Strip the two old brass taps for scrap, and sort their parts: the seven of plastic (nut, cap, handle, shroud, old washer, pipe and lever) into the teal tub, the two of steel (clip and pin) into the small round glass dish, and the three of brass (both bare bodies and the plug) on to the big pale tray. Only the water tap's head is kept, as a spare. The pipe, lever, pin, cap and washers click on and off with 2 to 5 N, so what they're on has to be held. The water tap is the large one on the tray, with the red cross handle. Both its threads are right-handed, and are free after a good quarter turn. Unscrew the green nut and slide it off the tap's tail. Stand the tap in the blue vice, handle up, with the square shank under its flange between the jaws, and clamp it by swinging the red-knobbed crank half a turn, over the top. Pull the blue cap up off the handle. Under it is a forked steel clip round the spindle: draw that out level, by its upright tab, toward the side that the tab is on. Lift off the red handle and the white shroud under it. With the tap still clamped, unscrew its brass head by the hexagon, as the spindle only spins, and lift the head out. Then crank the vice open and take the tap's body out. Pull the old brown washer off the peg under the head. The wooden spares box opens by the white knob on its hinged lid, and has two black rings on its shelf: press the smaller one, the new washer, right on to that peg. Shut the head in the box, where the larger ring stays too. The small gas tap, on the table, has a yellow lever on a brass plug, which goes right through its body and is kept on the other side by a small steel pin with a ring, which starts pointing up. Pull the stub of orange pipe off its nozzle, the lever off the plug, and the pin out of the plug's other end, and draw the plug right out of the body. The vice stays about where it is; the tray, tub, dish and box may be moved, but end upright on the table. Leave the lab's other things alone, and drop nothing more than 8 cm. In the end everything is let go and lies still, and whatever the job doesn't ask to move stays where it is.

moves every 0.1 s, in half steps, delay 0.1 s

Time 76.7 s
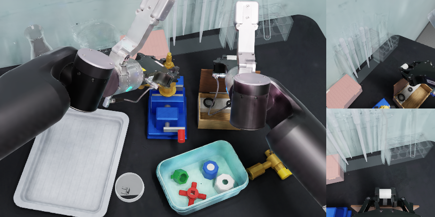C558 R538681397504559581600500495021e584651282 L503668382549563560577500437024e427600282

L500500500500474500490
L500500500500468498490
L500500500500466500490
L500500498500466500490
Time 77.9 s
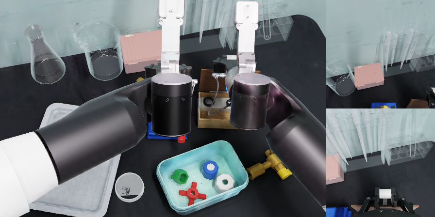C558 R538680397504559581600500495022e584651282 L502668382495563578600500506024e442612286

L500502500500464498490
L500502500498466500490
L500502500498472500490
L500502500500478500490
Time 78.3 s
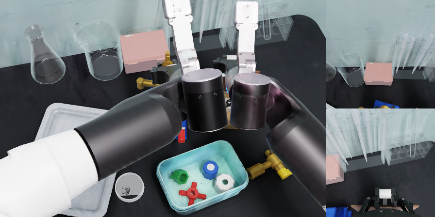C558 R538680397504559581600500495021e584651282 L502668382478563574596499529024e452615288

L500502500500488498490
hold
hold
hold
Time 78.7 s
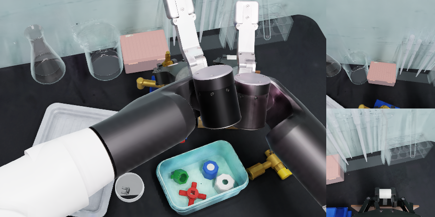C558 R538680397504559581600500495022e584651282 L501668382474563573594499534024e456615288

R500500500500500500516 L500500500500500500518
R500500500500500500516 L500500500500500500518
R500502500500500500512 L498500500500500500514
hold
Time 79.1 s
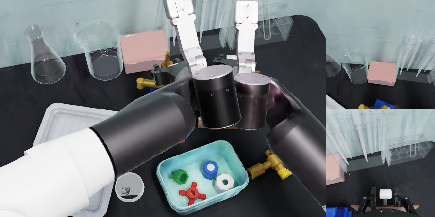C558 R538680397504558581600500495036e584652282 L502668382474563573594498534040e456615288

hold
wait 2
R500482484 L500500500500508500500
R498460469500498500500 L502500502498516500500
R504452456502484502500 L498500502498526500500
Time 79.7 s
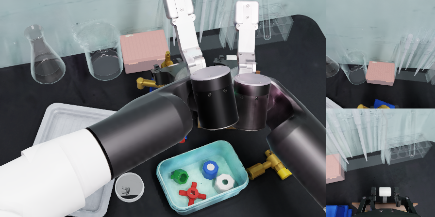C558 R537677394504559581600500496036e588652280 L502668382479564574596498529040e452615288

R512456447504472503500 L498498502500532500500
R526470447504466501500 L494498501500534502500
R524478449504464501500 L494498501500534502500
R529480452504464499500 L494496501502534500500
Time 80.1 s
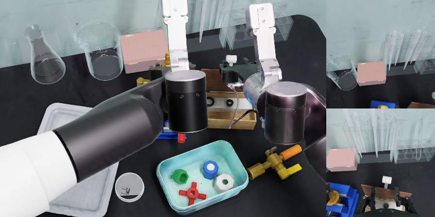C558 R539670384482557581598502520036e603650274 L503668383498564576600498504040e442613286

R527480451506464499500 L494498501502534500500
R529480454506464499500 L494500501502534502500
R529482454504464499500 L494498501500534502500
R531480454504466499500 L494498501500534502500
